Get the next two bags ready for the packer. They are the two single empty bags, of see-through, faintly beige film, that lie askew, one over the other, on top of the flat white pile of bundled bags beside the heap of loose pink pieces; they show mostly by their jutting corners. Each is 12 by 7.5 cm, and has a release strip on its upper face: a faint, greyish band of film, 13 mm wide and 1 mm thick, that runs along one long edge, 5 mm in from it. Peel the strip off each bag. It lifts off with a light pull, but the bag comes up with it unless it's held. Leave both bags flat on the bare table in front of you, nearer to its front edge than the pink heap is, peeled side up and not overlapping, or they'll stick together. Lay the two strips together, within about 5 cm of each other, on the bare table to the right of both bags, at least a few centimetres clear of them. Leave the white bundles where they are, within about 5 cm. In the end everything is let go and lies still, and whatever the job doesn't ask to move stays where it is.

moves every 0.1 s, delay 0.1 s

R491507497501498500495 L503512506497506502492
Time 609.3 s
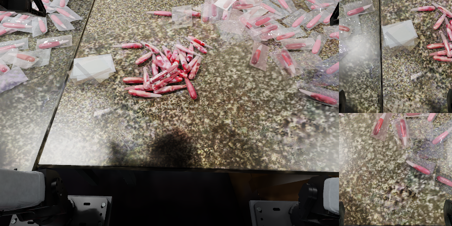C557 R580563339502589546600499497098 L431561344503586550600500494099

R483513494502495501495 L506524511494512504492
R468524489505491502485 L509539520490519506484
R456530486507488503487 L513547525488525508488
R446538481507486504481 L514551526488529509482
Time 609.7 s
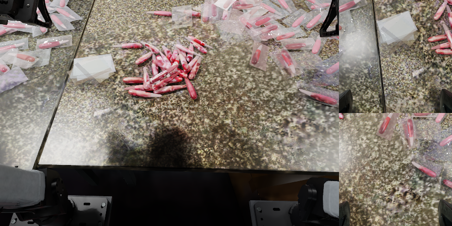C557 R574569337499587550600499505085 L432570347505591542599502483082

R443541480506485505486 L514551526488530509487
R444544480506486505480 L514550526488531510481
R445545480505487505486 L514551526488531510487
R447545479505488504480 L513552526488532510482
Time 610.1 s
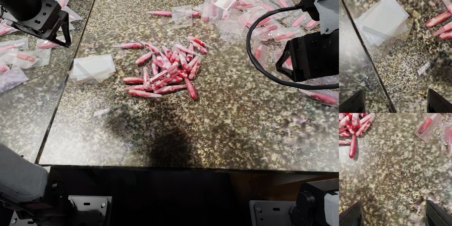C557 R553583330482580557596501527059 L436588356508597524589503455058

R448544480506489504486 L512552526488531510488
R450546481505490503480 L512550527489532509482
R452546481506491503487 L512546531490532509487
R453546482506491502480 L511539532495526507489
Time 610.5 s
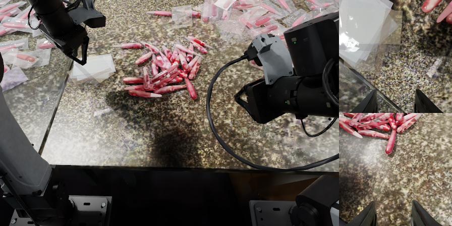C557 R533597323465573559588503548032 L440608362505600502571498430034

R453546482506492502486 L510537530498521505495
R458544484506492501486 L508532524501513503500
R463545485504493499492 L507529522503508502500
R475536489503496498490 L505516515503504501500
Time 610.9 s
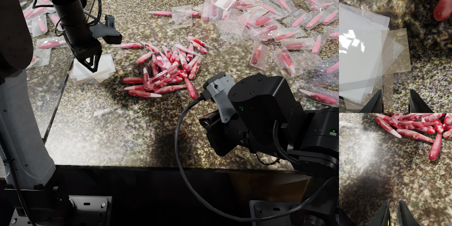C557 R513610317451565558578503562009 L442622369501600496556496418026

R482527492502497497494 L504508507
R493515497 L503504503
R499508499 L503503503
R501505500 L503503503
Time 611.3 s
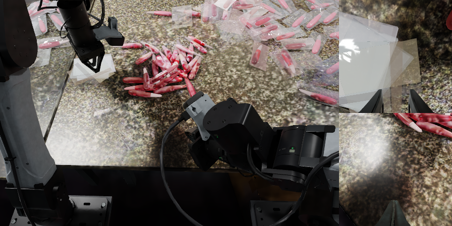C557 R507618314449564557575501567000 L443625371500600497555498417026

R500503500 L503503503
R500502500 L503503503
R501502500 L502502502
L501500502
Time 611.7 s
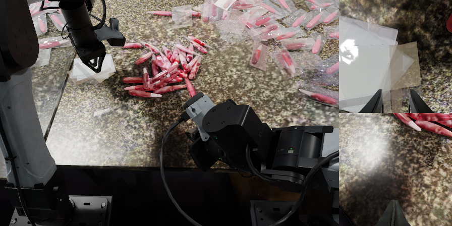C557 R507619314449564557575500566000 L443625372500600497554498416026

L500499502
L500499502
L500499501
L500499501
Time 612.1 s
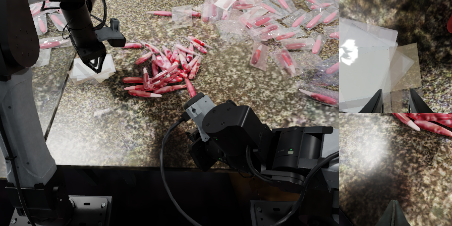C557 R507619314450564558575500566000 L443626372500600497554498416026

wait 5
L501503500
L501507500
L501510498499499500500
L500510495
L500513493497499500500
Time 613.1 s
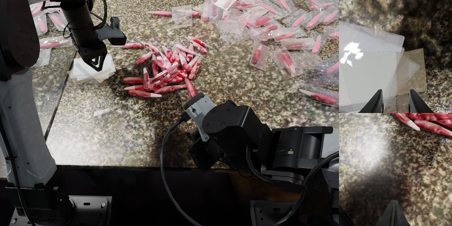C557 R507619314450564558576500566000 L443626374500600500554500416026

L500514493497499500500
L500515492497499500500
L500515492497499500500
L500512492497499500500
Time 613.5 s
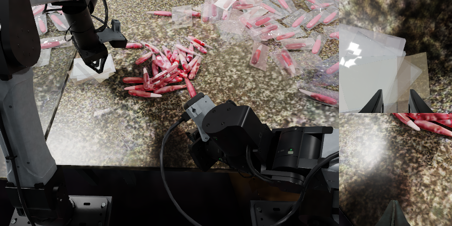C557 R507619314450564558576500566000 L443629374500600501554500416026

L500509492496499500500
L500507492497499500500
L500506493497499500500
L500506493497499500500
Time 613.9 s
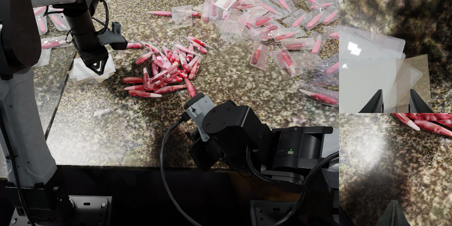C557 R507619314450564558576500566000 L443630374500600500554500416026

L500505493
L500505493
L500504495
L500502497
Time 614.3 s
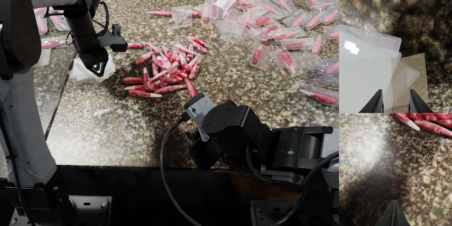C557 R507619314450564558576500566000 L443631373500600498554499416026

L500501498
hold
hold
hold
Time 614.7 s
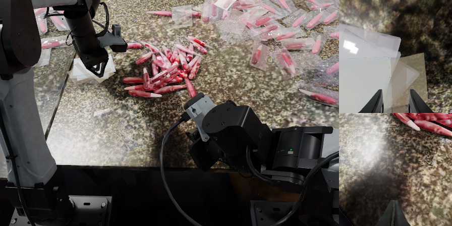C557 R507619314450564558576500566000 L443631372500600498554498416026

L500501499
L500502500
L500502500500500500484
L500501499500500500484
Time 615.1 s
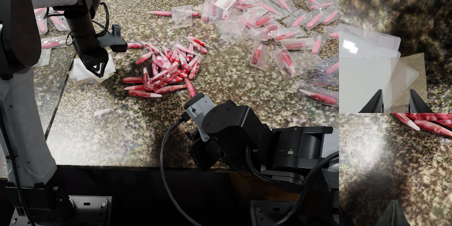C557 R507619314450564558576500566000 L443631372500600498555498416022

L500501499500500500493
hold
hold
hold
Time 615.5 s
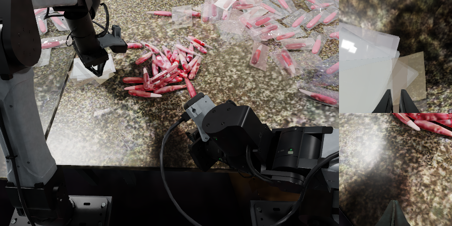C557 R507619314450564558576500566000 L443631372500600498555498416011

L501496505502500500500
L502492510504500500500
L503486510505500500500
L504481510505500500500
L505475503503500500500
L506469497501500499500
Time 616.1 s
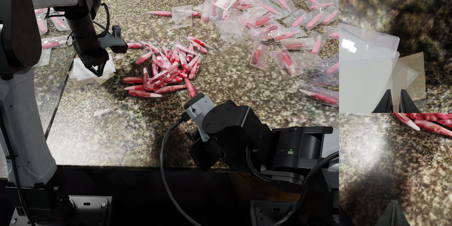C557 R507619314450564558576500566000 L444631372499600497555498417011

L504470500
L503472509506500499500
L502473513508500499500
L502474513508500499500
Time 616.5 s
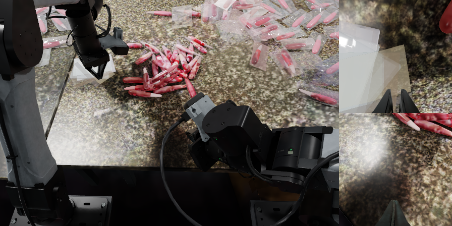C557 R507619314450564558576500566000 L444630368499600491555493417011

L502475512508500499500
L502475512508500499500
L502479510507500499500
L501485507505500499500
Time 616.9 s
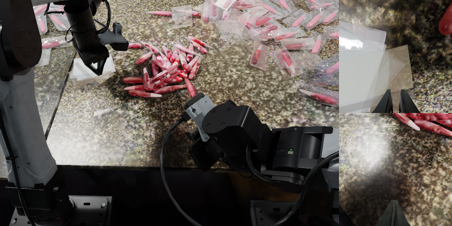C557 R507619314450564558576500566000 L445626370499600495555496416011

L501494502
hold
hold
hold
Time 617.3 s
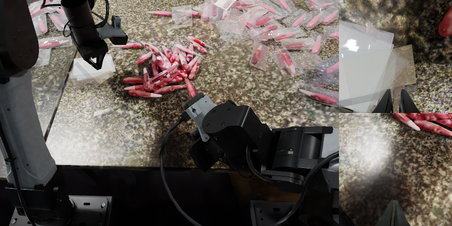C557 R507619314450564558576500566000 L445623371499600499555499416011

L502507498507502503506
L504513497513504505506
L502512492510503506500
L498513490507502507506
L494516494507501507506
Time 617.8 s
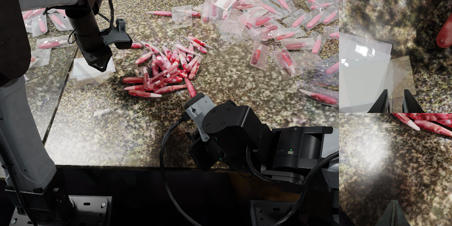C557 R507619314450564558576500566000 L448625372498599512551511415017

L494515493505501507500
L494514492502500506500
L494513494500500505500
L494512495500500504500
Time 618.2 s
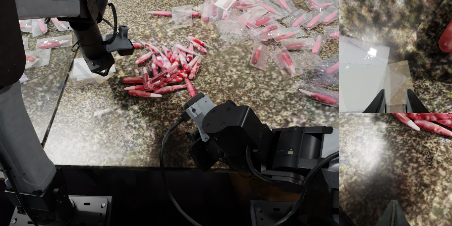C557 R507619314450564558576500566000 L448628371495598518550518415021

L494513496499499503500
L494515495499499503500
L495514496499500503500
L494513494498500503500
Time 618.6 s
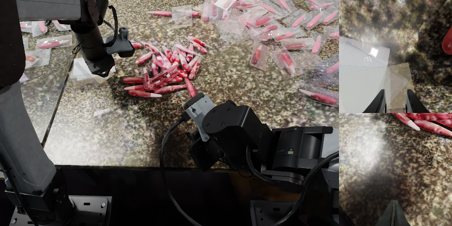C557 R507619314450564558576500566000 L448630371495598520550520415021

L495511495498500503500
L495511495498500503500
L495511495498500503500
L495511495498500503500
L495509496498500503500
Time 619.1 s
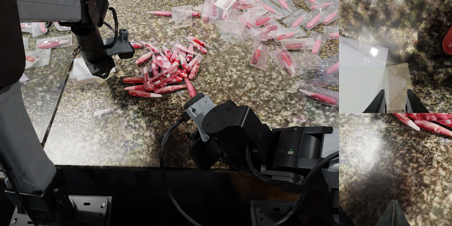C557 R507619314450564558576500566000 L447631371494598519550520415021

L497507498
L498506499
L499505498
L500505498
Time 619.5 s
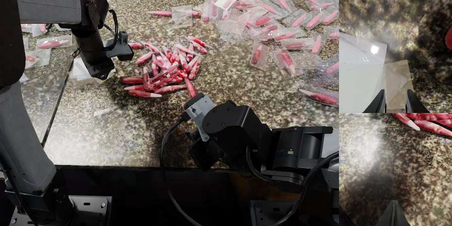C557 R507619314450564558576500566000 L446631370492598519549521416021

L500505499
L500504499
L500503499
hold
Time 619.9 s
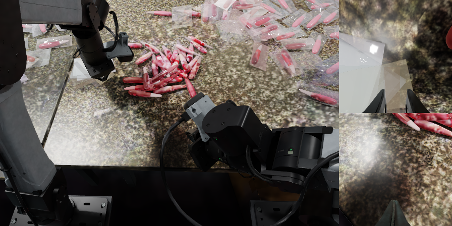C557 R507619314450564558576500566000 L446632370492598518549520415021

hold
L499497501
L499494503
L499497503
L499499505
L499500505
L498500503
L498500503
L498499503
L498499503
L498499503
L499499504
L499499503
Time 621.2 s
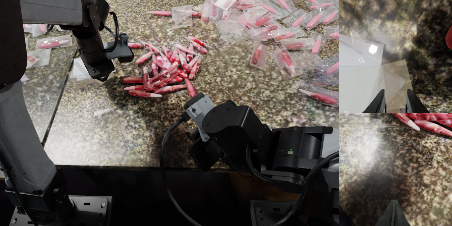C557 R507619314450564558575500566000 L446633370492598518549520415022

L500499503
L500499502
hold
hold
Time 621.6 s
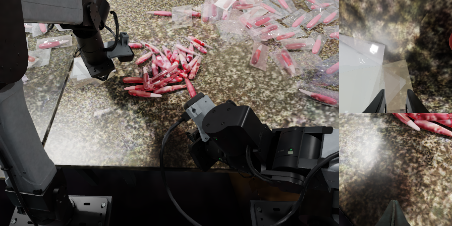C557 R507619314450564558575500566000 L446632370491598518549520415022

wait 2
L500496503502500499500
L501494507503500499500
L501491507
L501489506
L500487501501500500500
L499486496499499500500
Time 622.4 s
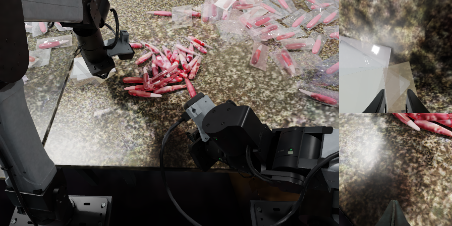C557 R507619314450564558575500566000 L447632372492598519549521415022

L500487498
L500488501
L500489503
L500490502
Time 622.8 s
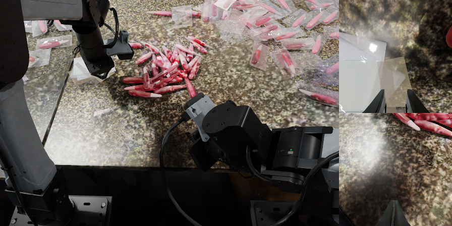C557 R507619314450564558575500566000 L446631370491598516548518414022

L500490502
L500490502
L500490502
L501490503
L500491502
L500492502
L500494501
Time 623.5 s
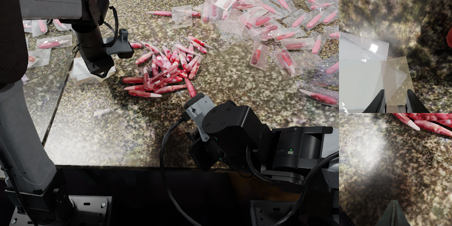C557 R507619314450564558575500566000 L446629371491598518548520415022

L500497500
hold
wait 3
L498501502500498500500
L495501504500496500500
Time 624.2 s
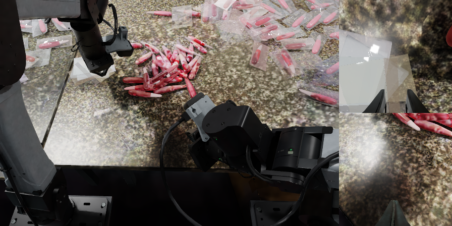C557 R507619314450564558575500566000 L446628371492598519549520415022

L494502503499496500500
L494505502499496500500
L496510501498497500500
L497513499498498500500
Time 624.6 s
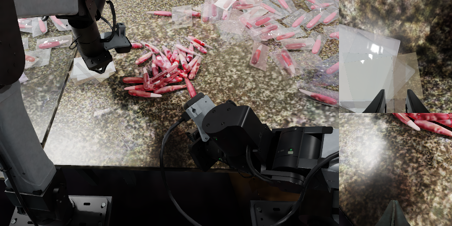C557 R507619314450564558575500566000 L445627372491598520552521417022

L497516498
L497518498
L498521497497499501500
L497523494496499501500
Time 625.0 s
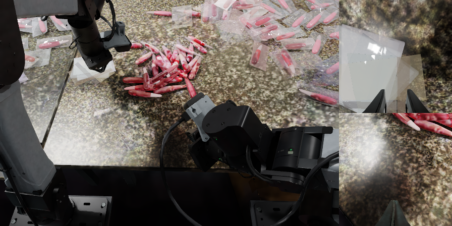C557 R507619314450564558575500566000 L445626374492597521553523418022

L498523492495500501500
L497524490494500501500
L497523490494500501500
L497523490494500501500
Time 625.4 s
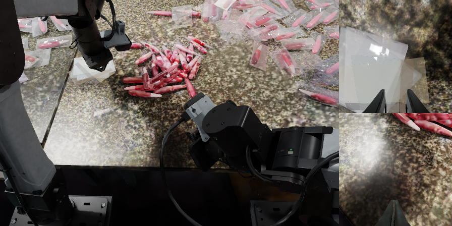C557 R507619314450564558575500566000 L445627374492597523553524419022

L497523490494500501500
L498523490494500501500
L498519492494500501500
L498512495496500501500
L499505498
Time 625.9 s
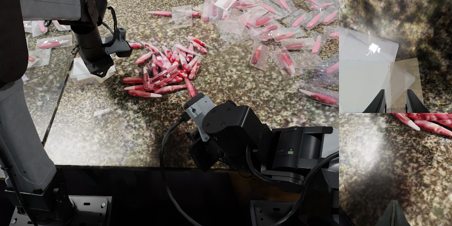C557 R507619314450564558575500566000 L445631372491598518553520418022

L499502499
L499502499
L499502499
L499502499
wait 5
L499501500500500500489
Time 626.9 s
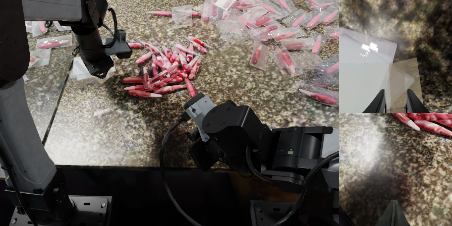C557 R507619314450564558575500566000 L445632372491598518553520418022

L499501500500500500489
L500500500500500500494
hold
hold
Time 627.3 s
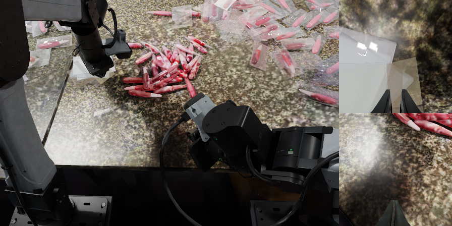C557 R507619314450564558575500566000 L445632372491598518553520418012

hold
L501494506503500499500
L502488513505500499500
L502484510501500498500
L504480507496501496500
L505476507494501494500
L509474509495501492500
L512473504493502491500
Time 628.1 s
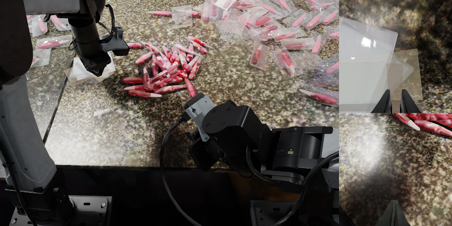C557 R507619314450564558575500566000 L443629371491599509555512417012

L513473498490502491500
L512479501494502492500
L511485508500502493500
L510488508503502494500
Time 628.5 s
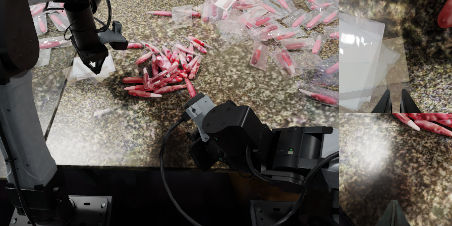C557 R507619314450564558575500566000 L444625369495600496555499417012

L509488507503501495500
L509488506503501496500
L509488506503501496500
L507490506503501496500
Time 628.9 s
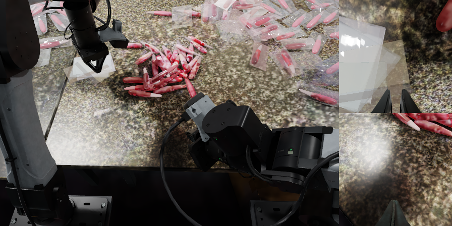C557 R507619314450564558575500566000 L445624370497600496555498416012

L506492503502501497500
L504494502
L502496501
L500496501
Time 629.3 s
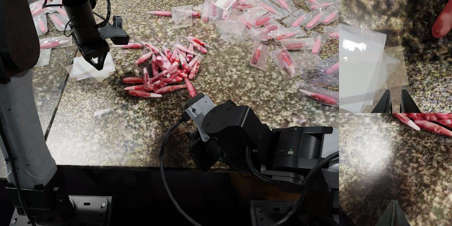C557 R507619314450564558575500566000 L446623371500600497555498416012

L500497500
L500497500
L500497500
L499497500
L499497500
L500498500
L500497500
L499498500
L499498500
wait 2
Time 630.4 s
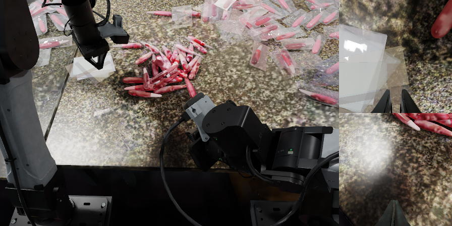C557 R507619314450564558575500566000 L446622371500600498554498416012

hold
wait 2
L503500488500491501500
L506500477500482501500
L507500466499473501500
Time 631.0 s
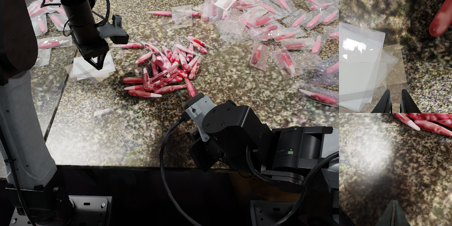C557 R507619314450564558575500566000 L446622369500600498557498418012

L510501464499467501500
L511503462499464501500
L512504462499462501500
L514504463499461501500
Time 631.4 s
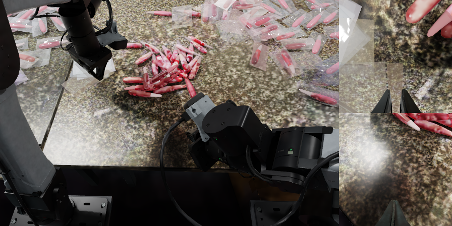C557 R507619314450564558575500566000 L449620357500600498577499437012

L516505466499460501500
L520506469499460501500
L523507471498460501500
L528508473498459501500
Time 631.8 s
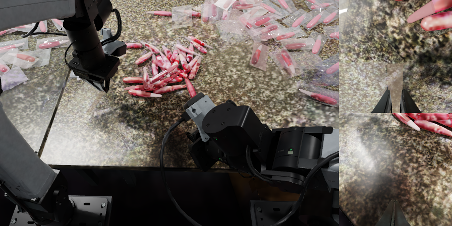C557 R507619314450564558575500566000 L456619346500600499594499466012

L532510475499459501500
L539511478499458501500
L542511480498457501500
L546512483498457501500
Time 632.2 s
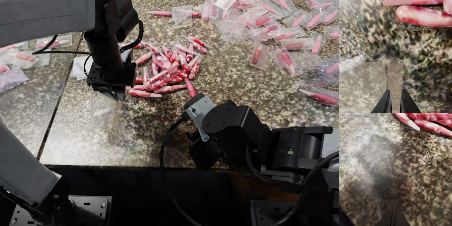C557 R507619314450564558575500566000 L468620339500600499600500499012

L549514486498456501500
L552516489498456501500
L554516492498456502500
L548519494498459502500
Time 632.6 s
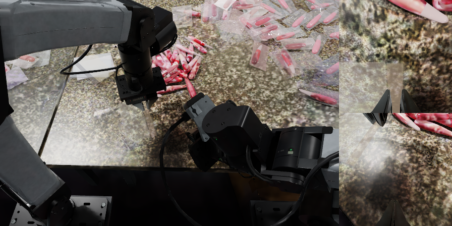C557 R507619314450564558575500566000 L485622334500600499594500534012

L542523495498462502500
L526531497498472502500
L514536499498481502500
L504535499498488503500
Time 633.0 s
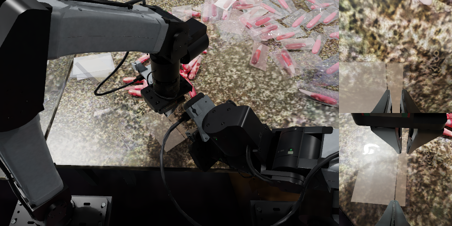C557 R507619314450564558575500566000 L498626333502600501580498560012

L497535494496493504500
L494530491495496505500
L495523491496497505500
L495519493496498505500
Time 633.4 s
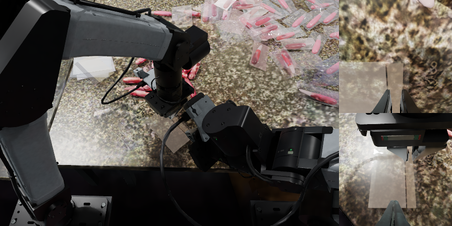C557 R507619314450564558575500566000 L499631334503600502576497565012

L496518493496498505500
L496518493496498505500
L496518493496498505500
L496515494497499504500
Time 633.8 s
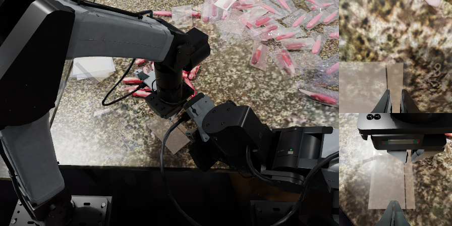C557 R507619314450564558575500566000 L499633333501600500575499566012

L497508496
L499504499
L499503499
L499503499
L499503499
L499503499
L499503499
L499503499
L499503499
L499502499
L499502499
L499502499
R494511503502500502500 L499502499
R488522506504500503500 L499502499
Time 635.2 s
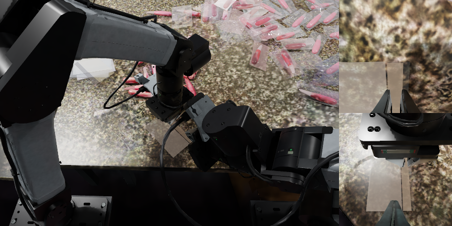C557 R506618315448563558575501566000 L498635333499600499575502566012

R489539507503500500500 L499502499
R492547506503501498500 L499502499
R498541503502501497500 L499502499
R504534499502501496500 L499502499
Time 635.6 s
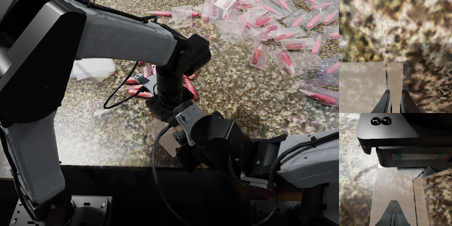C557 R500628318444557561575503566000 L498635333499600499575502566012

R508526497501501496500 L499502499
R509524496501501496500 L499502499
R509517497501501496500 L504495504502500498500
R510517496499500494500 L509488509504500496500
